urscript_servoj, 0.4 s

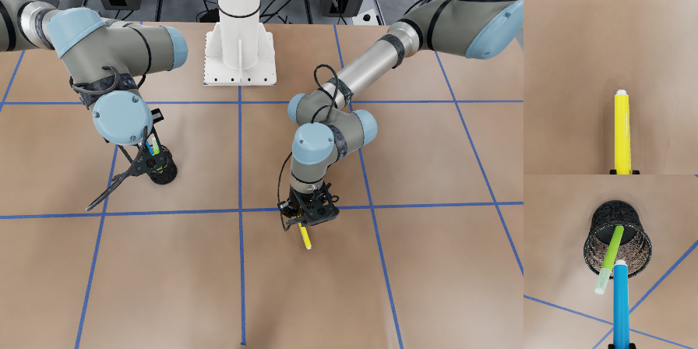R joints 47 -42 91 -148 129 -1, 445 -258 217, -52 -28 -81, 46 -89 1, 14. L joints -41 -139 -67 -106 -105 -76, 640 154 52, 22 5 -97, 23 -97 0, 14. Camera 849 -1 812, -41 7 -91, 5 100 5
servoj([0.8262, -0.7255, 1.5845, -2.5817, 2.2430, -0.0213]) # right
rq_move(214) # right
servoj([-0.7193, -2.4180, -1.1722, -1.8545, -1.8369, -1.3274]) # left
rq_move(214) # left

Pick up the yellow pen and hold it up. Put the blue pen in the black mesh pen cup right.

servoj([0.8138, -0.6774, 1.4625, -2.6456, 2.2426, -0.0999]) # right
rq_move(255) # right
servoj([-0.7110, -2.3811, -1.2224, -1.9534, -1.8300, -1.1768]) # left
rq_move(254) # left
